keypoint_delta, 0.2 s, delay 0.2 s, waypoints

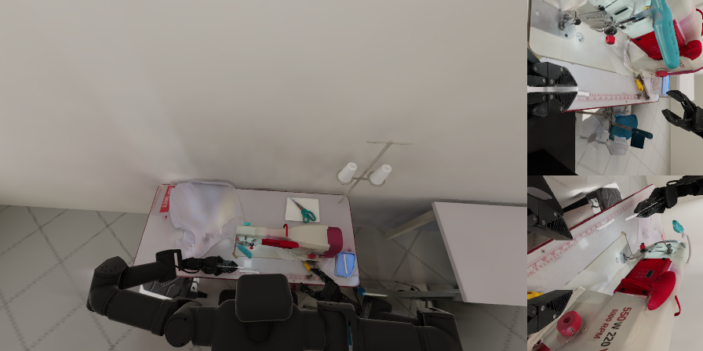R 234 1184 93, -65 54 53, 63 0 77, 75. L -123 1221 135, 85 53 -1, -1 0 -100, 9. Camera 1325, 2 88 48, 100 -2 0

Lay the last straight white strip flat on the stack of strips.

R500500500498500496503500504 L505498503496501493499502475
